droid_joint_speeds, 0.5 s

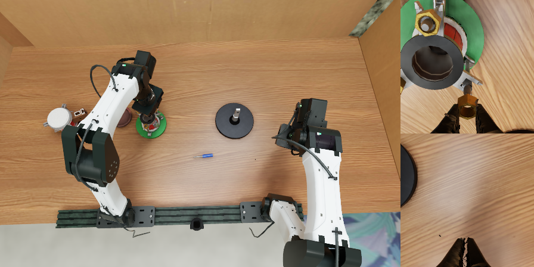R joints -12 64 55 -63 2 7, 223 -304 174, 31 -10 -95, -34 -94 -1, 0. L joints -14 112 92 -67 4 -75, 370 144 124, 4 -8 -100, 88 -48 8, 15. Camera 4 -19 907, 32 0 -95, -3 -100 -1

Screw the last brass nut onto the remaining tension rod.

[0.00, 0.00, 0.00, 0.00, 0.00, 0.00, 1.00, 0.00, 0.00, 0.00, 0.00, 0.00, 0.00, 1.00]
